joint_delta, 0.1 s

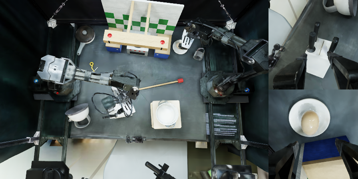R joints -51 0 28 0 59 148, 256 -248 94, 4 3 -100, -95 31 -3, 64. L joints -9 19 -13 -29 108 137, -151 119 204, -40 46 -79, 84 53 -11, 34. Camera -200 22 1029, 18 1 -98, 2 -100 -1

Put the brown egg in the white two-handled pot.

R474523477503523549500 L483531446493562551496
